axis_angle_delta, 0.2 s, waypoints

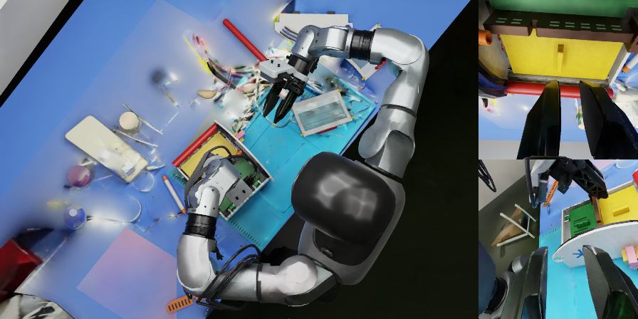R 225 -118 184, -5 94 -35, 83 -16 -53, 26. L 287 32 103, 33 -13 -94, 22 97 -6, 15. Camera 130 154 1206, 10 -15 -98, -84 -55 0

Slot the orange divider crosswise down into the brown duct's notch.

right position: 0.7 -0.5 -0.5; rotation: -0.34 0.59 -0.73 3.0
left position: -0.5 0.4 1.3; rotation: -0.51 0.80 -0.31 3.5; gripper: 1.5
